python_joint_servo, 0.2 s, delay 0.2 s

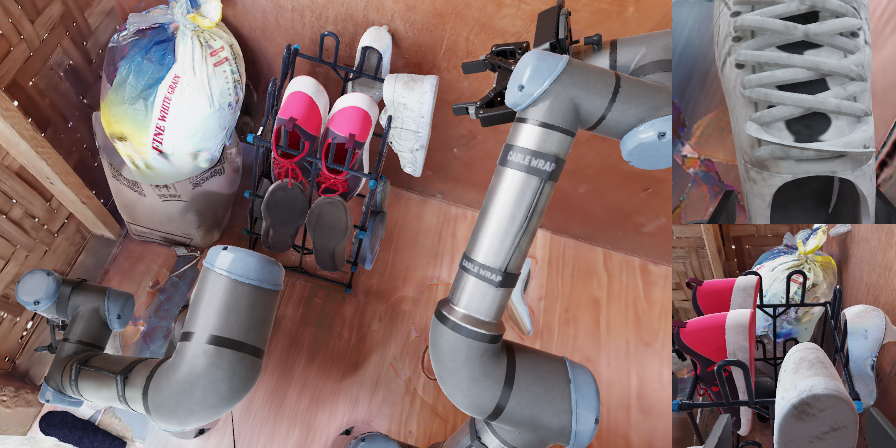R joints -90 -111 -32 -127 145 -90, 566 -120 655, 1 82 -57, 100 -1 0, 88. L joints 6 -73 -149 -46 89 -111, 108 495 48, 1 2 -100, -45 89 2, 87. Camera 3 -14 1227, 42 2 -91, 28 -95 11
right.servo_j([-1.569, -1.944, -0.550, -2.214, 2.538, -1.567])
right.gripper.move(0.088)
left.servo_j([0.097, -1.280, -2.601, -0.807, 1.560, -1.944])
left.gripper.move(0.087)

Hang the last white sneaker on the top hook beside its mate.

left.servo_j([0.113, -1.281, -2.615, -0.793, 1.560, -1.929])
left.gripper.move(0.088)
